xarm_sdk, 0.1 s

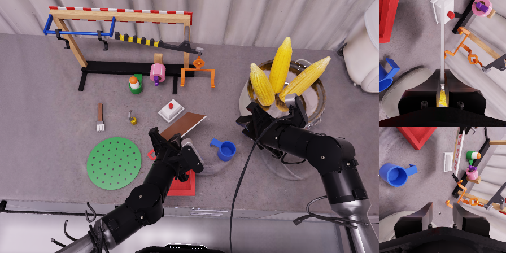R 393 -144 214, 52 50 -69, 44 54 72, 31. L 373 27 159, 84 -21 -51, 54 48 69, 4. Camera 139 0 772, 40 -1 -91, 3 -100 2
right.set_servo_cartesian([393.2, -144.3, 213.7, 134.1, 3.7, 137.2])
right.set_gripper_position(306)
left.set_servo_cartesian([372.7, 27.0, 159.1, 126.1, 30.9, 96.6])
left.set_gripper_position(39)

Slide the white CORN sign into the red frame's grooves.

right.set_servo_cartesian([381.4, -76.6, 217.9, 133.4, -4.6, 141.8])
right.set_gripper_position(298)
left.set_servo_cartesian([372.3, 27.9, 159.7, 126.1, 30.8, 96.9])
left.set_gripper_position(0)
